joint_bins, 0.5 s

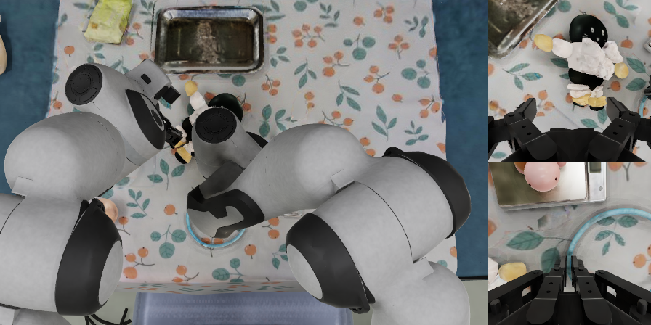R joints 22 22 13 -138 -13 159 98, 391 52 31, 0 1 -100, -99 11 0, 6. L joints -21 6 11 -146 -48 163 35, 496 177 120, 24 -24 -94, -71 -71 0, 85. Camera -1 -19 1278, 34 2 -94, 6 -100 0

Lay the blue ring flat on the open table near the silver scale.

130 134 126 131 126 130 130 1 128 128 128 128 128 128 128 255
